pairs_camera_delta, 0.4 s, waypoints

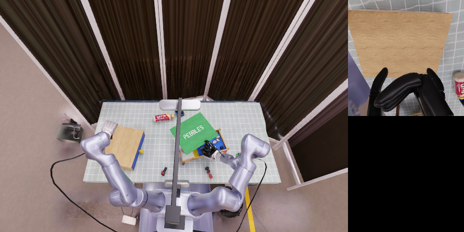R 203 163 1218, -19 -91 37, 0 37 93, 6, tips -25 96 100, -47 103 128, -43 80 79, -55 82 65, -70 76 55. L -405 115 1236, 18 53 83, 19 -85 50, 70, tips 32 81 127, 50 136 140, 44 69 83, 55 73 67, 70 70 57. Camera 1348, -1 -51 -86

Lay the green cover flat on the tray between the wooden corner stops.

R: position x=+93 y=+58 z=+21 rotation rx=+0.3 ry=+3.3 rz=+14.6 grip=-6 thumb thumb_x=+0 thumb_y=+0 thumb_z=+1 index index_x=+0 index_y=+1 index_z=+0 little little_x=+0 little_y=+0 little_z=+0 | L: rotation rx=-0.1 ry=+0.0 rz=+0.0 grip=+1 thumb thumb_x=+0 thumb_y=+1 thumb_z=-1 index index_x=+0 index_y=+0 index_z=+0
